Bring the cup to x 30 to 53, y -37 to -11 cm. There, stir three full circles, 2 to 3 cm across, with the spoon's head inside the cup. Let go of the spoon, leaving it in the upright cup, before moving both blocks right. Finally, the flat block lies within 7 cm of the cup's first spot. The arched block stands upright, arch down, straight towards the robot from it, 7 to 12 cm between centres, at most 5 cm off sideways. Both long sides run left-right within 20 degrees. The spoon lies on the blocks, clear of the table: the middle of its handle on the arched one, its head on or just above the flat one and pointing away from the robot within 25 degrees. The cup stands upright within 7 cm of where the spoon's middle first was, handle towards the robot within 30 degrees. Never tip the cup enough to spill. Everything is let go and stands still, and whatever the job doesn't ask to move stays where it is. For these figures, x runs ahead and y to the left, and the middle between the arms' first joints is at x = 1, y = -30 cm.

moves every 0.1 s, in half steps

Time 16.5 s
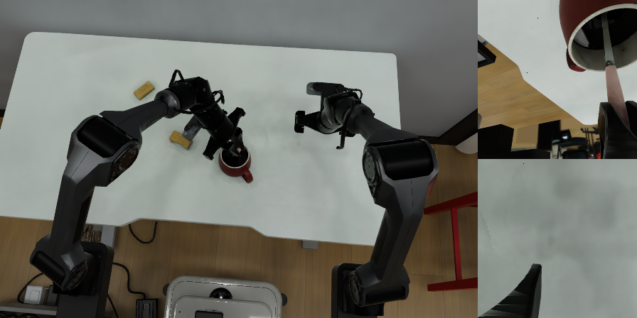C573 R556757351501599517600500493100 L503750332545584470555500584012

L503496520
L516500505
L528504490
L533504482
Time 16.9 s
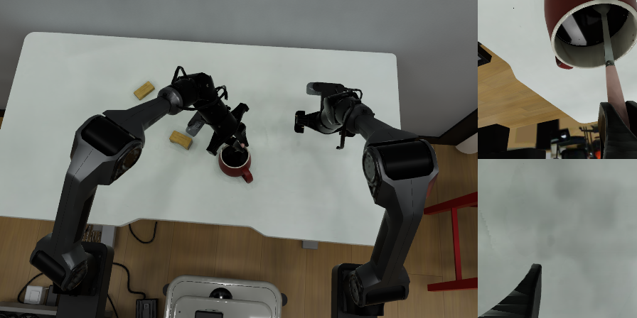C573 R556757351501599517600500493100 L506750334546584470555499583012

L533502478
L523502477
L515502477
L503502478
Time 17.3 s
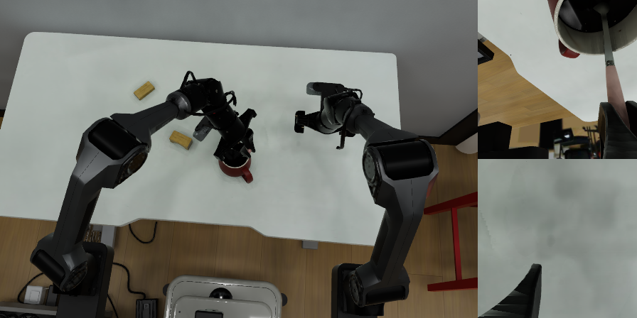C573 R556757351501599517600500493100 L509750330544584469556501583012

L497502478
L482498493
L470494506
L469494516
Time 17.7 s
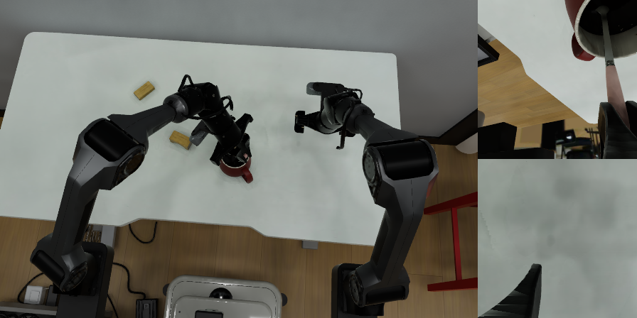C573 R556757351501599517600500493100 L506751328544584468557502582012

L469496518
L477496521
L485496521
L497496520
